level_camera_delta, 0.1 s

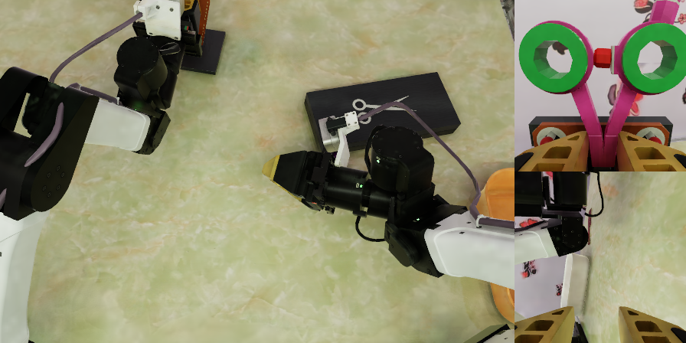R 46 591 273, -89 30 34, 36 92 14, 29. L -105 556 575, 18 -17 97, 98 0 -18, 19. Camera 707, 3 91 42, 100 -4 0

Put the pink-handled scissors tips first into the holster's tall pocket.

R500500500500500500501 L501501500500500500514
